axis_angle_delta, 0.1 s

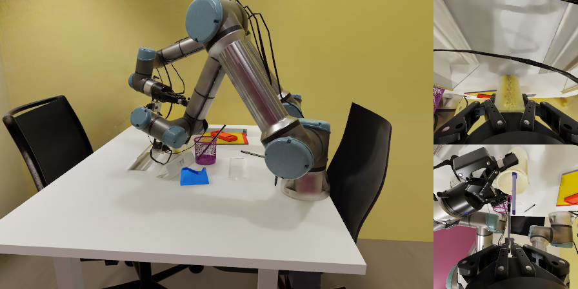R 431 -74 212, -83 51 -22, -49 -86 -16, 8. L 467 -80 52, -24 -83 -50, 96 -28 0, 67. Camera 196 1219 443, 8 -95 -30, -100 -8 0

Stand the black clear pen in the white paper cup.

right position: 1.5 0.2 -5.7; rotation: 0.55 0.84 0.03 1.6; gripper: 0.0
left position: 0.0 0.0 0.0; gripper: 2.8
